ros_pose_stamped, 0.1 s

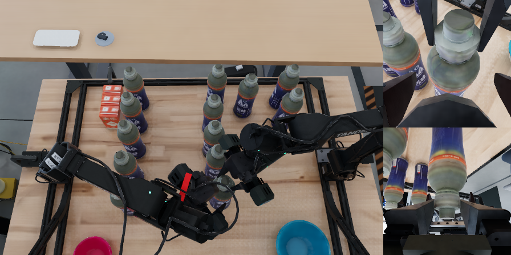R -95 -73 259, -32 64 -70, -90 -45 0, 39. L -117 -42 237, 41 -62 -67, -83 -56 1, 76. Camera -293 4 1018, 42 1 -91, -1 -100 -1
right_pose: {position: {x: -0.0950, y: -0.0731, z: 0.2587}, orientation: {x: -0.784, y: 0.486, z: 0.329, w: 0.202}}
right_gripper: {position: 0.0385}
left_pose: {position: {x: -0.1166, y: -0.0416, z: 0.2372}, orientation: {x: 0.807, y: -0.428, z: 0.356, w: 0.196}}
left_gripper: {position: 0.0760}

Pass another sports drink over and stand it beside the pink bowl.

right_pose: {position: {x: -0.0950, y: -0.0729, z: 0.2588}, orientation: {x: -0.784, y: 0.486, z: 0.329, w: 0.202}}
right_gripper: {position: 0.0000}
left_pose: {position: {x: -0.1111, y: -0.0505, z: 0.2286}, orientation: {x: 0.806, y: -0.428, z: 0.359, w: 0.195}}
left_gripper: {position: 0.0769}
